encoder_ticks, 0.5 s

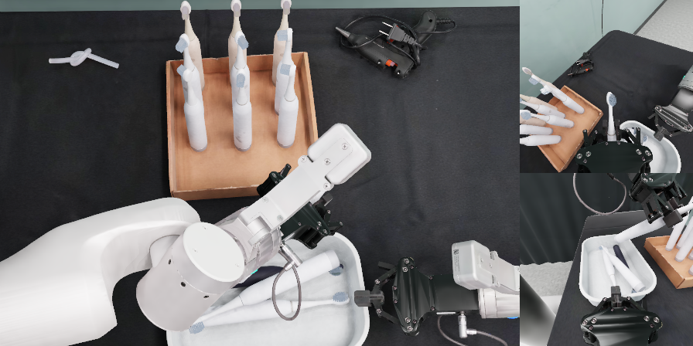R joints 26 50 -49 -77 39 -16 64, 368 -120 76, 3 96 -29, 100 -4 -1, 0. L joints -77 32 92 -107 -92 37 35, 462 -58 181, 54 -49 -69, -75 -65 -12, 13. Camera 171 7 978, 37 0 -93, -1 -100 0
2346,2615,1485,1175,2494,1862,2771,0,1174,2414,3094,829,1003,2469,2445,13

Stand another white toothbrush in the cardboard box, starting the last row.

2346,2615,1485,1175,2494,1862,2771,0,1248,2528,3102,957,1257,2095,2105,0
